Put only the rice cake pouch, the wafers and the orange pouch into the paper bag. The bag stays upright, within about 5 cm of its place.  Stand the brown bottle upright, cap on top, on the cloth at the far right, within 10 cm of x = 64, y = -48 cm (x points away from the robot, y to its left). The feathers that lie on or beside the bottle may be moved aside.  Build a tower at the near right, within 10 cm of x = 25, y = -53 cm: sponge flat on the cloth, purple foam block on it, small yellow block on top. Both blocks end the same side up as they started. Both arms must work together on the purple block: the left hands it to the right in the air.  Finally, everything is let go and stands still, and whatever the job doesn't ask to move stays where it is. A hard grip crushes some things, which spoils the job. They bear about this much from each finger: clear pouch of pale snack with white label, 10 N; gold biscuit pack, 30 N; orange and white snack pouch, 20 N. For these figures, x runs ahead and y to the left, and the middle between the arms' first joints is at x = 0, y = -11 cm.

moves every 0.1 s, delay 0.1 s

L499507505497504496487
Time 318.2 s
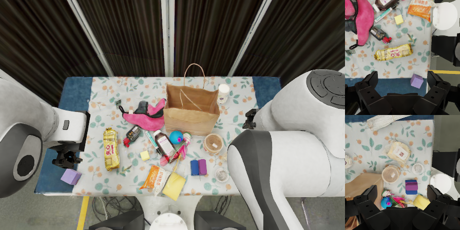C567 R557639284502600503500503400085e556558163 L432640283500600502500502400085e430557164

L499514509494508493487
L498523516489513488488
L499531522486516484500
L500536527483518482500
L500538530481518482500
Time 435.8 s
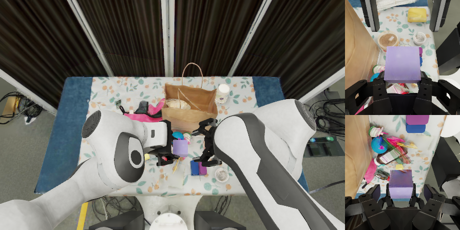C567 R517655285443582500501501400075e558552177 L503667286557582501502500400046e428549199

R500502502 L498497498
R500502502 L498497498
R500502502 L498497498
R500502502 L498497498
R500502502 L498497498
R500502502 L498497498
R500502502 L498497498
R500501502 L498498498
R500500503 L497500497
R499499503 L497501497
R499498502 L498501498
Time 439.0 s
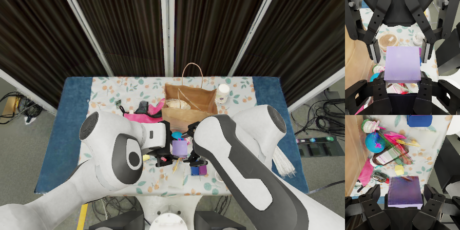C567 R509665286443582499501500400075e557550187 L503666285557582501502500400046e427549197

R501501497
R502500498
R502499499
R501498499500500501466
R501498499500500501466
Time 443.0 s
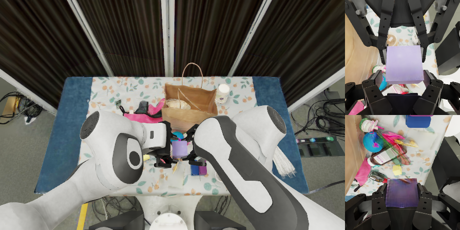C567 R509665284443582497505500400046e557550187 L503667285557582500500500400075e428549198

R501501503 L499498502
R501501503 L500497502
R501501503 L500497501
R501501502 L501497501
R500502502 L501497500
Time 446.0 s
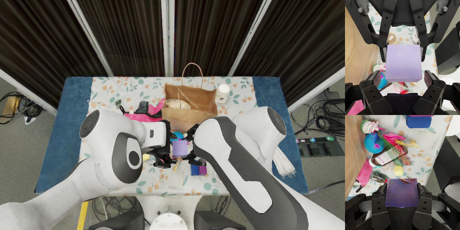C567 R510666285443582499502500400046e557550187 L501666285554584500501499400075e427549195

R541514492500492500490 L471473500501500505510
R545515489499490500490 L463479498501500506510
R549516488499488500490 L456484497501500508509
R538513491499490501490 L467490497501499506500
R537514491499490501490 L467492497501499506500
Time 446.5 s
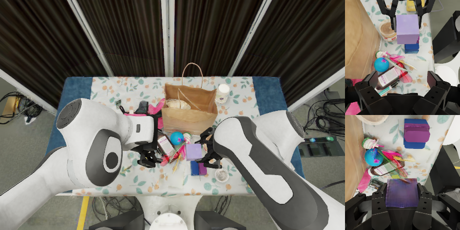C567 R525670283443582497508501400046e558550188 L487657285546589500501499400085e423551185

R539516490498489500490 L465493496501500507500
R544518488498488500490 L459493496500500508500
R538515490498489500490 L467493498500500506500
R539515491498489501490 L465492499501500506500
R541515491498489501490 L463492498501500507500
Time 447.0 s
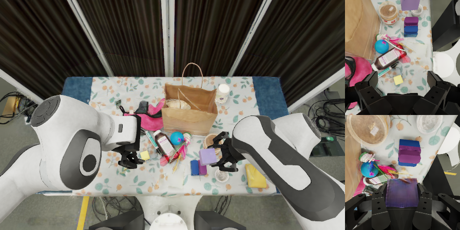C567 R537675279444583492515501401046e559550191 L473656284537593500502499400085e422553177

R546516491498488501490 L458492498501500508500
R540513493498489501490 L467492498501500506500
R541514493498489501490 L466492499501500506500
R543514492498489501490 L464492499501501506500
R547516491497488501490 L458491499501501507500
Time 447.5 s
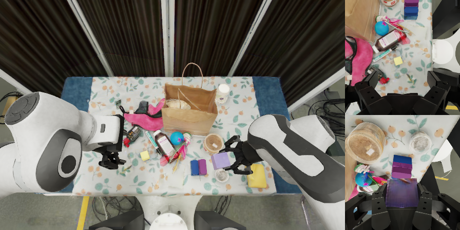C567 R551681277445583488525502403046e561549198 L456653283525597500503499400085e424555170

R540513492497490501490 L466492499501501505500
R542514491497489501490 L465490500501501505500
R544515490497488501490 L463490500501502505500
R548516489497488502490 L458489501501503506500
R542513490497490502490 L466490502501503504500
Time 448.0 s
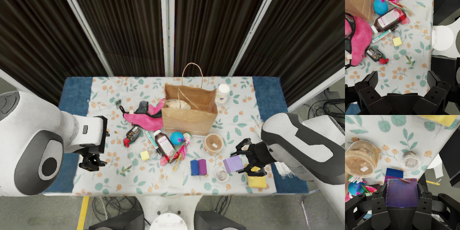C567 R562685275447583484532502405046e563549205 L442652281516599500505499400085e426556167

R544514489497490502490 L465489503501504504500
R546515488497489501490 L463488503501504505500
R550516487497488501490 L458487503500504507500
R542513488497489502490 L466488504500504505500
R544515488497489502490 L467488504500504504500
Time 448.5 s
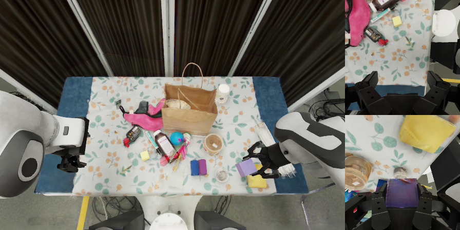C567 R576689273449583480539502408046e566551213 L427650280505600499505499400085e429557164

R547517487496488502490 L466489504501504504500
R549517486496488501490 L465489504501504504500
R545522486496489502490 L475491504501504502500
R538524487496491502490 L487493504500505500500
R530522488496492502490 L496494505500505499500
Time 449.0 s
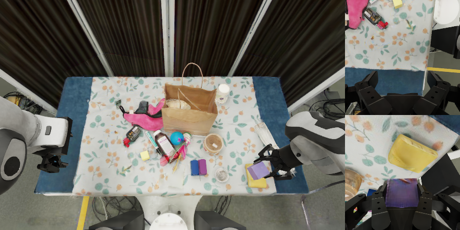C567 R589696270450583475547502412046e569554224 L416648280499600499506499400085e431557164

R522521490497493502490 L500495505500505499500
R517520493498494501490 L501495506500505498500
R514518494498495501490 L502495506500505498500
R512517496499496501490 L502496505500504498500
R510513497499497501490 L502498504
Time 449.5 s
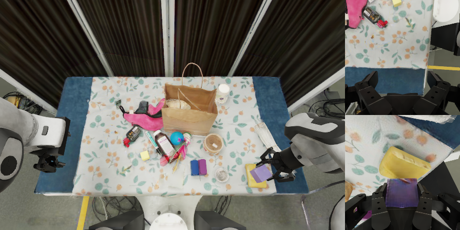C567 R591702269451583471550499413046e571556230 L415646281499600500502500400085e431557164

R509513498 L503500503
R508513499 L504502503
R508514500500498502490 L504502502
R507514500500498502490 L503502502
R508511500500497502490 L502502502
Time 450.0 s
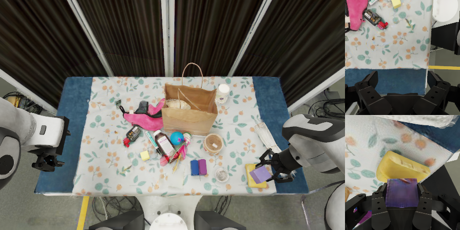C567 R592704268451583471549499413046e572557233 L416646281499600500500500400085e431557164

R508509499500497502490 L501502502
R508506499501498502490 L500502502
R508505500 L501501502
R507505499
R507505499
